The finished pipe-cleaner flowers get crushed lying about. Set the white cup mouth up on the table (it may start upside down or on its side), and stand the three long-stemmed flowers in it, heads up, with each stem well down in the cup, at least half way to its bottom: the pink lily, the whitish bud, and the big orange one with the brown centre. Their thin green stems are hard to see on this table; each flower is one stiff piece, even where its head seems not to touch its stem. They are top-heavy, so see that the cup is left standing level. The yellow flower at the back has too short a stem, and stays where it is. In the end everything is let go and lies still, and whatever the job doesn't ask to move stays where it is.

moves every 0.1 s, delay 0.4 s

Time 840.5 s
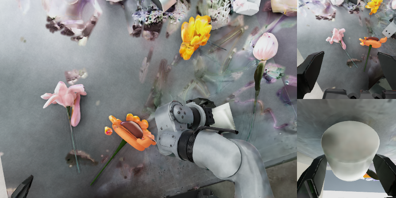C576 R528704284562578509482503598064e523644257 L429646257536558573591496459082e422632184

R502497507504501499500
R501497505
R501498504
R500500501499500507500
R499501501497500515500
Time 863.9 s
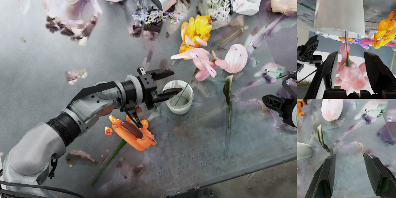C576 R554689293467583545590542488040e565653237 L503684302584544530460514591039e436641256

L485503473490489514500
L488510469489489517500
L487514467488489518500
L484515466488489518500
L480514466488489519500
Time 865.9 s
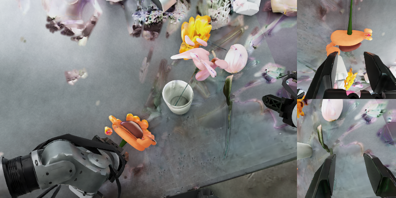C576 R554689293467583545590542488040e565653237 L469682267509595531421487561039e425623244

L494506489496499505500
L495505491496499505500
L497505493497500503500
L498504495497500502500
L498504496
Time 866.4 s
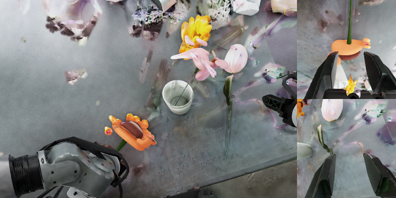C576 R554689293467583545590542488040e565653237 L467684263500596526422483560039e426623245

L498504496
L498503497
L499503497
L499502497
L500501498
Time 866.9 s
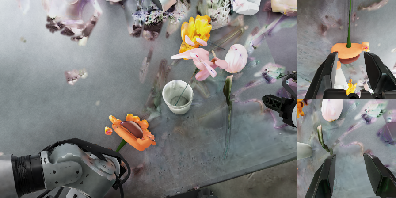C576 R554689293467583545590542488040e565653237 L466685262497597525422482560039e426623246

hold
hold
hold
hold
L498515505499501498500
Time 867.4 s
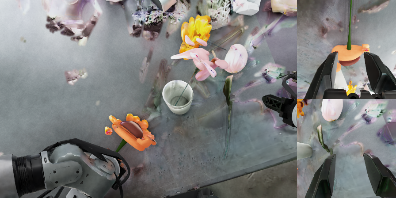C576 R554689293467583545590542488040e565653237 L466685261497597524422482560039e426624246

L497529509498502497500
L496529513
L498528515501503498500
L499531515501502497500
L498531514501502498500
L499528514501502498500
L499519512
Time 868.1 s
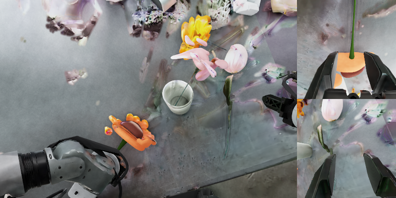C576 R554689293467583545590542488040e565653237 L465695262500598519423488563039e427629248

L499514510e501513501
L499507507503500500461e499509499
L501501507503500499461
L501497507503500500475
L500498505502500500491
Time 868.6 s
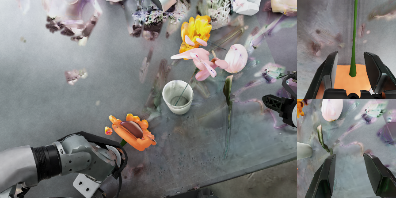C576 R554689293467583545590542488040e565653237 L465707265503599516424491565039e428635250

L500498504502500500492
L500498504502500500492
L500498504502500500493
L499491503
L499485502
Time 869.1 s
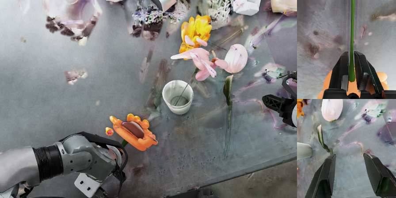C576 R554689293467583545590542488040e565653237 L466708265503599517424492565008e428637250

L501472499
L502465495
L502474494
L502490492496501499493
L502500494497501499493
L501500497
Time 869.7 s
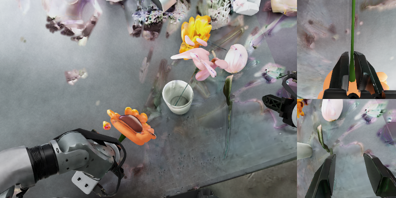C576 R554689293467583545590542488040e565653237 L465701268503598522424488564008e427633249

L501500498
L501500498
L501500498
L501500498
hold
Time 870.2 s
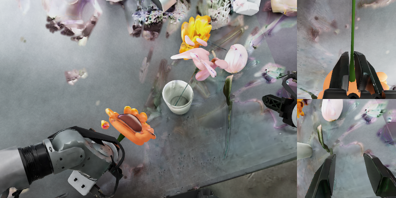C576 R554689293467583545590542488040e565652237 L465696267503598520424489565008e426630248

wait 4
R492507502496497497500 L508492507503497493493
R483513503492493495500 L517483514506495486493
R479516500488491493500 L523477522510493481493
R480516497486492493500 L525475526512493480493
R481512494486493493500 L523476532514493481493
R481509493487493494500 L521478535515493483493
R483506492488494495500 L520479539517492484493
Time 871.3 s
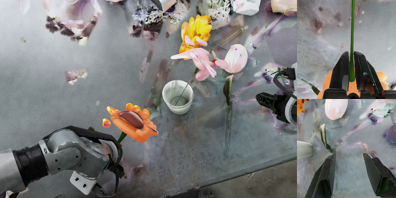C576 R550691294467586540592539492040e563651240 L468693269512597522421496561008e425629247

R484504492489494495500 L519479541518492484493
R486502491490495496500 L519476540519492484493
R488500492491495496500 L518473538519493484493
R489500493492496497500 L518467532519495483493e499512501
R491500493493497497500 L518463529519496482493e499511500
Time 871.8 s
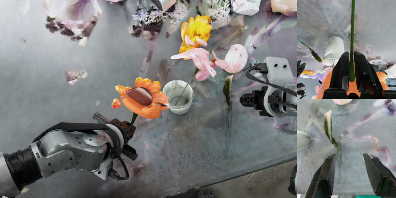C576 R543694293472594520596529495040e558645249 L479685281534585541415509552008e424630245

R492500494494498498500 L518456525519498481493
R493499496495498498500 L518451522520499481493
R495499498497499499500 L511467513513500488493
R497499499 L510470514514500488493
R497499500 L511469517516501486493
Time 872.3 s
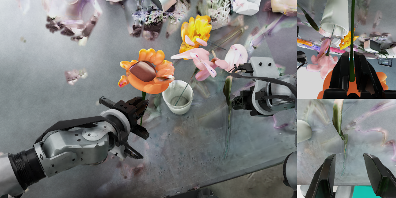C576 R538693290477597507597524498040e553640253 L487673295550560563414521547008e424634245

R498499500 L513470523519500484493
R498498501 L512474526521499484493
R498498501e498495502 L511490523520499487493
L508501520518498490493
L505517512513499495493
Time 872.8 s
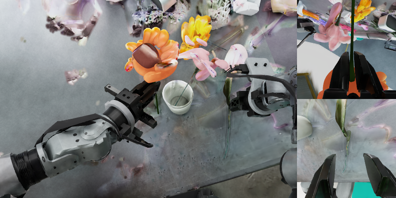C576 R537693289478597504597523498040e552638254 L493662299560538570420530552008e424637245

L502526507509499498493e510531499
L500520504506499499493e506522497
L501517503506500500493
L501515503506500500493
L503522499504501500493
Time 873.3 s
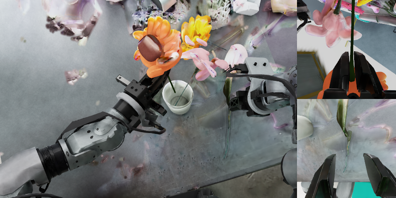C576 R537693289477597504597523499040e552637254 L498666306563515576424533556008e429648249

L502512500503501500493
L502508500503500500493
L504508499503501500493
L505510497503501500493
L503508499503501500493
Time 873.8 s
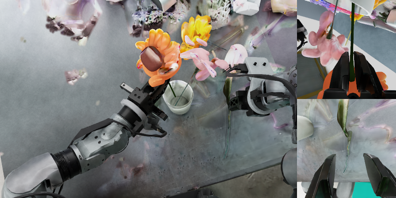C576 R537693289477597504597523498040e552637254 L498678307563512577424533557008e432657247

L504506498e505500504
L504504499e505499506
L504505498
L503506499
L503504499
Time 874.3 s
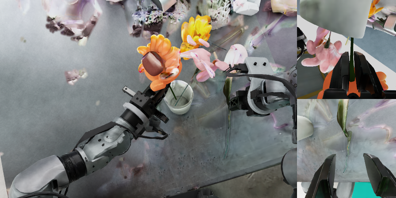C576 R537693289477597504597523498040e552637254 L498683306563512577424532557008e434660247

L502502499
L502499499
L502497499
L503497499
L502498499
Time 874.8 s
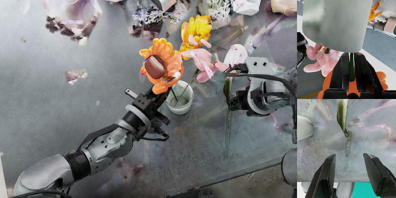C576 R537693289477597504597523498040e552637254 L499686306563511577424531557008e436660248

L502498500
L501498500
hold
hold
hold
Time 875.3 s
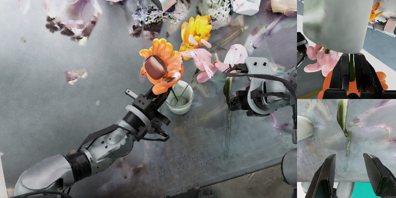C576 R537693289477597504597523498040e552637254 L499686306563510577425532557008e436661248

R497510501 L500499500500500500533
R495520502500499499500 L500500500500500500533
R496527502 L500500500500500500524
R499528501501500497500 L500500500500500500506
R500526500 L493498491
R497525497 L486498482e486490494
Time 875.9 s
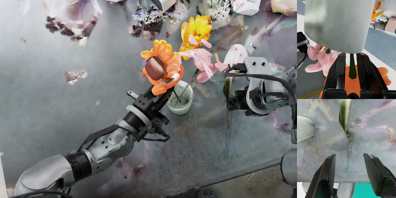C576 R535695290476597505597524499040e551638254 L500686305563510577425531558034e436661247

R497520501 L483497474500500500500e482489491
R501518500 L484500471
R502514500 L484498472
R502511499 L484499472
R503507498 L490499481
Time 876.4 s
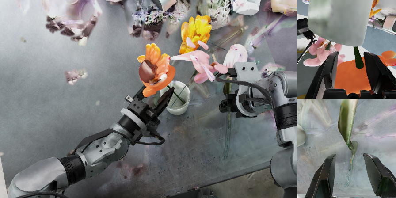C576 R533704291477597506597523499040e548642255 L496685302563510577424530558038e433659246

R502504499500500498460 L497499490
R502503498500500498460 L500501496
R501503498500500499475 L499503498
R499502498500499501493 L499503498
R499502498500499500495 L499503498
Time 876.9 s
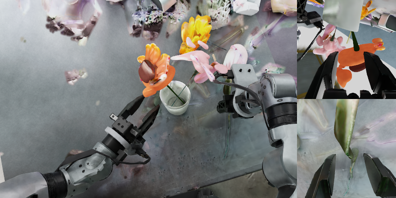C576 R533708291478597506597523499033e546644255 L489683293563509577424530558038e426655241

R501502499500500500495 L499503498
R501501499 L499502499
R501494499
R501487499
R499482499
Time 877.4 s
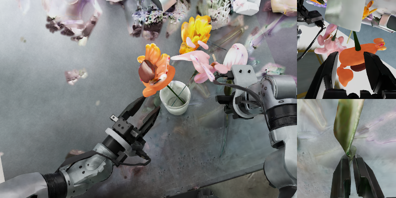C576 R533708291478597507598522500005e547644255 L489683292563510577424531558038e426655241

R496482499 Le503496507
R495484500 Le503496507
R495485502
R496487502 L499504500
R497487502
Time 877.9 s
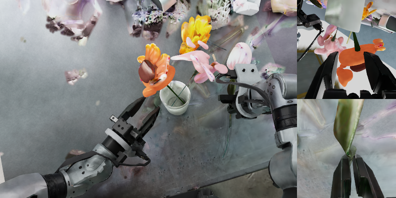C576 R535705291480598506598520498004e549643254 L489683292563510577425530558038e426655241

R497488502
R496487502
R496490502
R496492502 Le503497506
R496494502 Le503497506
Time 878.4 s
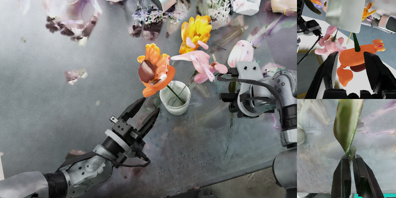C576 R534700290480598506598521498004e550642254 L489684292563510577424531558038e427654243

R497495502
R497496502 L499502499
R497497502
R498497502
R498498501
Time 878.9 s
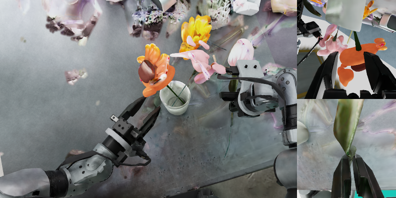C576 R534699290480598505598521498004e550641254 L489683292563510577425530558038e427653244

hold
hold
hold
hold
R514493500505497500496 L495498488498502498500
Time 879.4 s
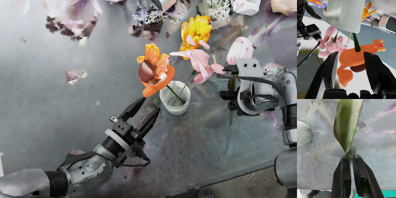C576 R533698291478597506598522499004e551641254 L489684292563510577424530558038e427653244

R527486500510494501496 L490497477496505496500
R527485499512493502496 L491496473495507495500
R516483506514489501496 L493497472494507494500
R511480514517488500496 L492497470493507493500
R505478525518488498496 L492497473493506494500
R496478531518489498496 L494497478495505495500
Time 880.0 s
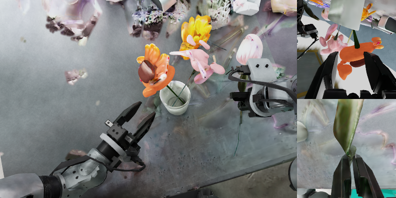C576 R540695291478597512597522503004e556640251 L486683288565511575427533559038e425651242

R494484527513493498496 L497499485496504497500
R489482523513494501496 L497501489497503498500
R483478521513494504496 L498502491497502499500
R483478519512495504496 L498502493
R488471509513495506496 L498502495
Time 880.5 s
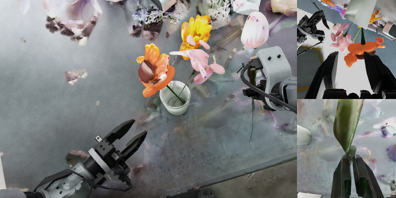C576 R543685298474591531595519523004e562636247 L482681278572511568435543562038e420647236

R491465497514494507496 L499502496
R491470494512494507496 L499503497
R491471488513491503496 L499503497
R497470484516490499496 L499503497
R496472482518488495496 L499502498
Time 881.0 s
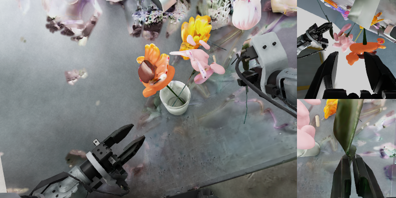C576 R538676304468584544592518534004e563634246 L482680276574511567437545563038e419646235

R489476484518486494497
R483483489518485493496
R481485493519485493496
R478488497519486494496
R477489500520486496496
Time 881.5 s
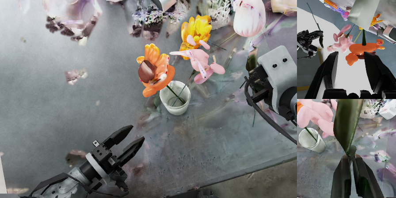C576 R537665298462575555587507549004e571631236 L481681276574512567437546562038e419646235

R474490502520487500496
R472490504521488502496
R468487505522488506496
R469487505522490508496
R470486503520492511496
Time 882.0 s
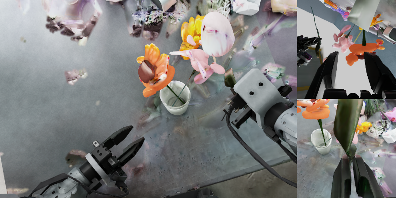C576 R528662293455564562573486567004e573632231 L481681276574512566437546562038e419646235

R471486502519493513496
R474485500518494515497
R477485499517496516496
R479484497516497517497
R480484496516497518497 Le502499505
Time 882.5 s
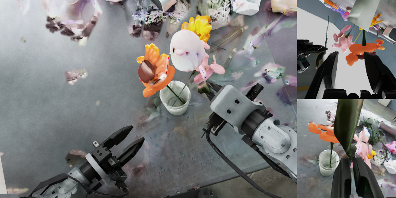C576 R513659294438540568564475573004e573639230 L481681276574512566437546562038e419645235

R486493496513498515497 Le502499505
R491504498511500512496
R497521499507501507496
R500533499505501503496
R501527499
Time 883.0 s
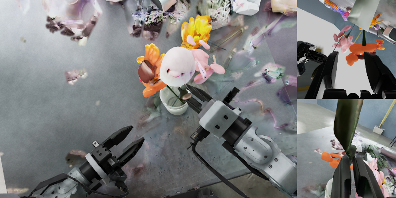C576 R502654293427508568565475572004e570651229 L481681276574512566437546562038e419645235

R501526499
R500527499
R501530498
R501520498
R500516499
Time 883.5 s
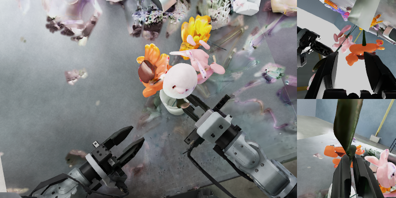C576 R500664293428496569568475569004e565661226 L481681275574512566437546562038e419645236

R499515499
R499516499e491511495
R499514499e492510495
R500511500
R501509500
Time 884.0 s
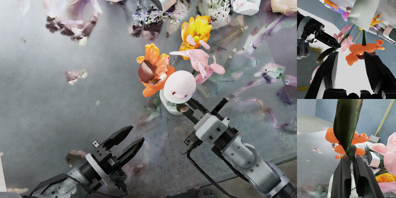C576 R501673293428496569568475569004e562665225 L481681275574512566437546562038e419645236

R500509499
R499509499
R499508498
R499506498
R499503497
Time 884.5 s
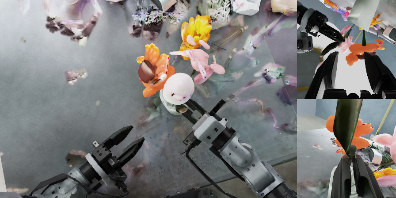C576 R501677294428496569568475569004e559667224 L481681275574512566437546562038e419645236

R499502497
R498501497
R498501497
R499501497
R499501498
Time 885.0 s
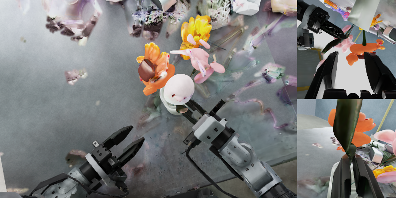C576 R501679294428496569568475569004e558668224 L481681275574512566437546562038e419645236

R499501498
hold
hold
hold
hold
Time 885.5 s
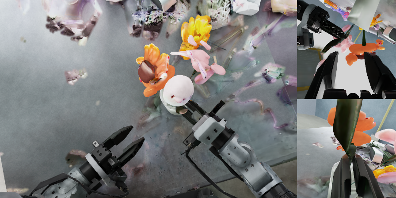C576 R501679294428496569568475569004e558668224 L481681275574512566437546562038e419645236

R500500500499500500537
R500500500499500500537
R500500500499500500526
R500500500500500500506
hold
hold
